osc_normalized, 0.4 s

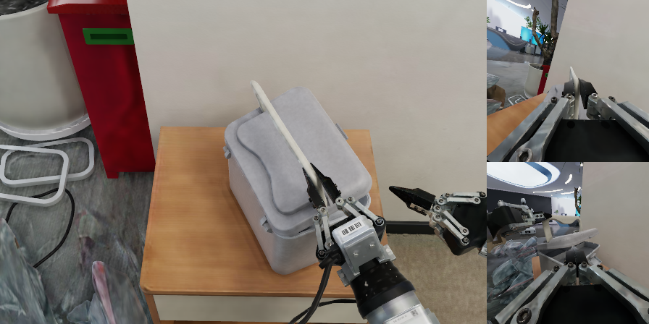R 729 -36 627, 50 86 4, 86 -50 7, 0. L 721 89 682, 90 41 13, 35 -88 33, 10. Camera 301 195 1263, 60 -3 -80, -2 -100 2

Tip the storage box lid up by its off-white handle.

[0.019, 0.052, 0.034, 0.000, 0.000, 0.000, 1.00, -0.039, 0.096, 0.029, -0.236, -0.091, 0.000, 1.00]
